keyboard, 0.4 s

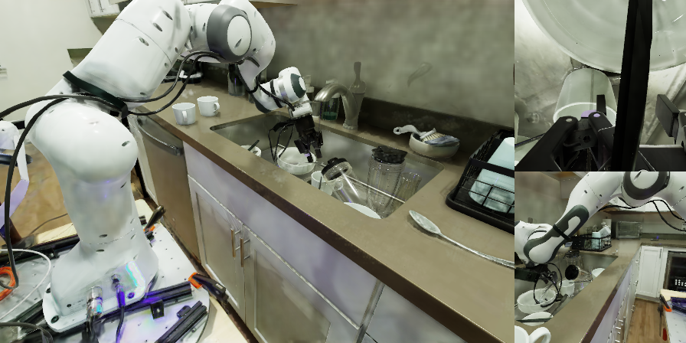R 227 440 868, 33 87 -38, 76 0 66, 52. Camera 345, 0 50 87, 100 0 0

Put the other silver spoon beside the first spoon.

> d4 f10 s4 x1
